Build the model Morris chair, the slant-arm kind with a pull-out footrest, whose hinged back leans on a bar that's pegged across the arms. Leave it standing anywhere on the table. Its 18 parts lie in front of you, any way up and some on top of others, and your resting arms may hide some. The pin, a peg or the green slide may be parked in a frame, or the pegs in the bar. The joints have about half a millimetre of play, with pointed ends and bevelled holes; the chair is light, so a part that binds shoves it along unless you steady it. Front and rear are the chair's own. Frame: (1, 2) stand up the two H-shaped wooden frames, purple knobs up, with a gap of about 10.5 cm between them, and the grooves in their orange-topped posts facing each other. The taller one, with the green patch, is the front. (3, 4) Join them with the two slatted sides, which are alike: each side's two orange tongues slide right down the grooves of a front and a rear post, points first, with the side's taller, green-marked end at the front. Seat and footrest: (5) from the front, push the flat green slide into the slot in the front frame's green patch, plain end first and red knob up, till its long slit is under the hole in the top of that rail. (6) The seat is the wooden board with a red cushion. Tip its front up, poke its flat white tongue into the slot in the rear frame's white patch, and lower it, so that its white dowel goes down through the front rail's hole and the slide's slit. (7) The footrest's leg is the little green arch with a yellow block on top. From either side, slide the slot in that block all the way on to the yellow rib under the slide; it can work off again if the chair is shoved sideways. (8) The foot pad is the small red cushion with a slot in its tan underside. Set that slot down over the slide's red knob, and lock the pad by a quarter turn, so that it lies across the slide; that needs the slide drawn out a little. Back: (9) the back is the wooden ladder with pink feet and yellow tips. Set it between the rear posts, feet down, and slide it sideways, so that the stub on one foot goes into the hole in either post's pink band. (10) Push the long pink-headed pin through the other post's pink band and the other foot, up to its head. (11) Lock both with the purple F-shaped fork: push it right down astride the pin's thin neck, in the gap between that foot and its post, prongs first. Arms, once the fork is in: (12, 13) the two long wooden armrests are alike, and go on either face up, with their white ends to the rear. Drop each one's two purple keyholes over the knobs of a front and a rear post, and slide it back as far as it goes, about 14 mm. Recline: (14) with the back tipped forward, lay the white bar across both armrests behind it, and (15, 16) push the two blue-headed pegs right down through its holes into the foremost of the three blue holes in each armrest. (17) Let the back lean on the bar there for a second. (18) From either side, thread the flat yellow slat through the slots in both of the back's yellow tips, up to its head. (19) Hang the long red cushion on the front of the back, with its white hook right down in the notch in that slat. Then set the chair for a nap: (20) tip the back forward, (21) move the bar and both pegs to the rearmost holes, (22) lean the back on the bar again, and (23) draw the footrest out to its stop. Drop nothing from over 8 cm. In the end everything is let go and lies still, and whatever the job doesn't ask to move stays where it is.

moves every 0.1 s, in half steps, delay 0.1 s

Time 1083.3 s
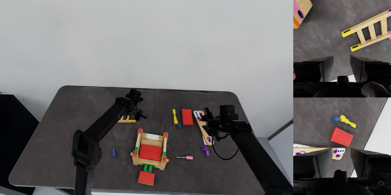C549 R578677359476580555462440571033 L488693382507591541410488541031

L470534549510468492500
L472530544508472494500
L469536541508470494500
L472542542510470492500
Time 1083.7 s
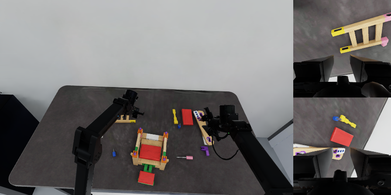C549 R578677359476580555462440571033 L482698389504589545404491525031

L469542541508472494500
L475538534507476495500
L483534527507482497500
L488534522506484498500
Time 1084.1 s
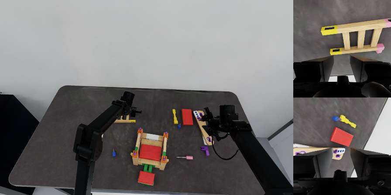C549 R578677359476580555462440571033 L478705394500588548401495510031

L486528519506486498500
L488522518506490498500
L489518515504492498500
L491518515504492500500
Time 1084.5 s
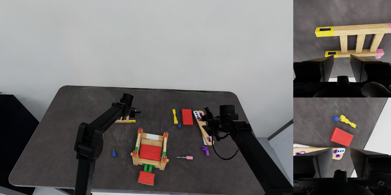C549 R578677359476580555462440571033 L475710397499587550400496504031

L492518512503492501500
L492518512503492501500
L492518512504492498500
L494510511504494498500
